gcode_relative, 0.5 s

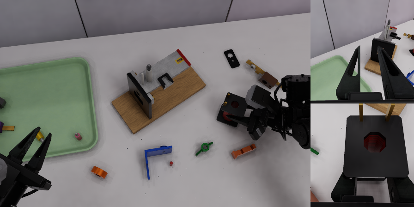R 356 -193 37, 44 74 -50, 86 -51 0, 32. L 283 229 257, 82 -58 0, -58 -82 0, 22. Camera 71 47 912, 36 -5 -93, -14 -99 0

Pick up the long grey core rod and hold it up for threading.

T1 G91 G1 X-0.8 Y-0.8 Z-1.0 A0.1 B0.5 C0.1 S47.7
T2 G91 G1 X0.0 Y0.0 Z0.0 A0.0 B0.0 C0.0 S22.4
